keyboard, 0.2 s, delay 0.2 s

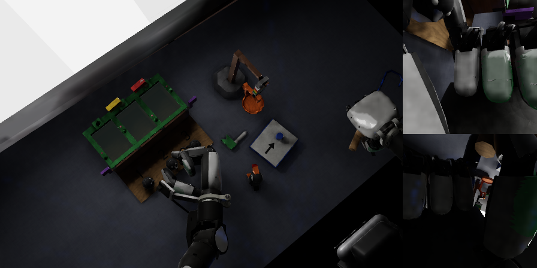R 385 1128 265, -22 97 -12, 38 -3 -93, 19, tips 30 95 69, 32 49 73, 19 75 5, 35 73 -7, 50 72 -24. L -71 1180 199, -57 77 29, 45 0 89, 28, tips 39 -105 66, 38 -51 69, 19 -76 8, 34 -74 -5, 46 -74 -24. Camera 1218, 0 97 22, 100 0 0

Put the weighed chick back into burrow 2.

R> x19 L> f3 w1 x28
